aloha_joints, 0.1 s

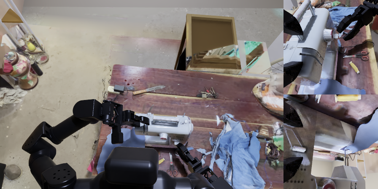R joints 61 -22 -25 -126 71 -34 -4, 238 -243 143, 78 47 -41, 36 21 91, 62. L joints -47 43 -52 -121 -25 -28 -67, 335 -40 295, 5 -64 -76, 6 77 -64, 57. Camera -17 -25 1315, 45 -1 -89, -1 -100 0
[-0.825, 0.743, -0.911, -2.117, -0.430, -0.487, -1.173, 0.54, 1.071, -0.387, -0.432, -2.204, 1.241, -0.585, -0.063, 0.59]

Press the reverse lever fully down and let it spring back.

[-0.821, 0.744, -0.918, -2.110, -0.440, -0.491, -1.170, 0.55, 1.056, -0.387, -0.420, -2.199, 1.250, -0.578, -0.057, 0.61]
